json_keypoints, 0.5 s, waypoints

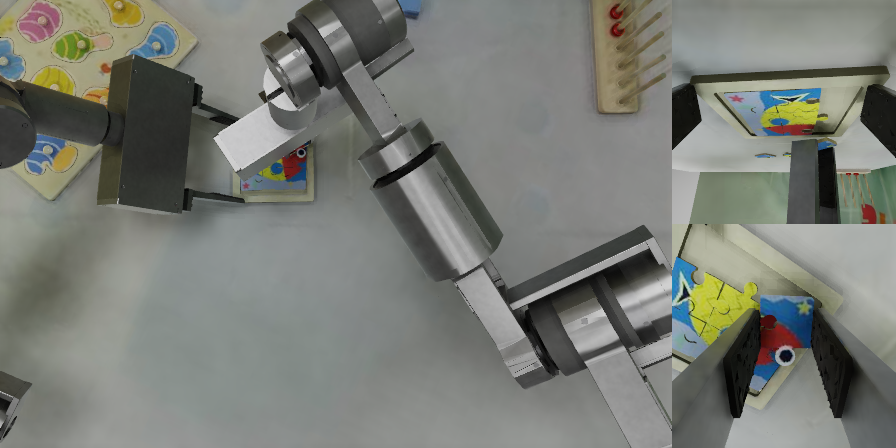R 556 -6 33, 5 4 -100, 53 -85 0, 28. L 533 74 22, -7 -65 -76, 100 -9 -1, 94. Camera 380 -38 789, 9 -2 -100, -2 -100 2
{"right": {"points": [550.0, -9.9, 152.8, 543.5, 14.8, 33.1, 568.8, -25.9, 33.0]}, "left": {"points": [541.4, 151.9, 113.5, 590.1, 69.0, 21.7, 476.6, 79.7, 22.7]}}

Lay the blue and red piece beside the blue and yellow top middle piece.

{"right": {"points": [570.5, -103.9, 156.5, 564.8, -80.9, 36.8, 588.0, -118.6, 36.6]}, "left": {"points": [541.1, 151.3, 113.2, 589.7, 67.8, 21.9, 476.2, 79.0, 22.5]}}
